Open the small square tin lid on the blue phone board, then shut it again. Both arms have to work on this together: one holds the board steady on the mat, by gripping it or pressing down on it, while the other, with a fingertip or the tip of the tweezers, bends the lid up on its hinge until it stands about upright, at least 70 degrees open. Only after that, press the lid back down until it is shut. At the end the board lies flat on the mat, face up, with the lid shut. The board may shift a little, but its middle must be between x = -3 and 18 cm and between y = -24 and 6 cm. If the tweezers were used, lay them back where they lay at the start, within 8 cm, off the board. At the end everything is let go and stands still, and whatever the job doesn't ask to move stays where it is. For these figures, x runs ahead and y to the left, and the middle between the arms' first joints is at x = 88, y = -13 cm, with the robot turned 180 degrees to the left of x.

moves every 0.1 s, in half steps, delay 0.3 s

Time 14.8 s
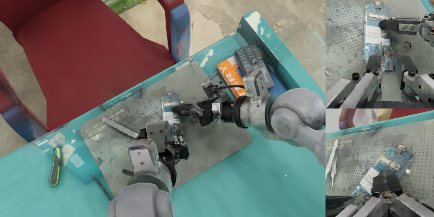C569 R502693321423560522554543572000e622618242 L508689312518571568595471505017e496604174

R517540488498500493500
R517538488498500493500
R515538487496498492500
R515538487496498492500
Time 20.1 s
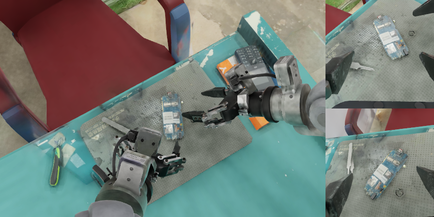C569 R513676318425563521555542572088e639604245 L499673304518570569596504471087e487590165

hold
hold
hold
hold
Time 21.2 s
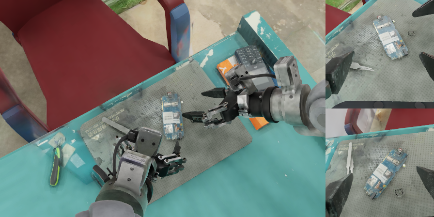C569 R513676318425563520555542572088e639604245 L499673304518570569596504471087e487590165

done
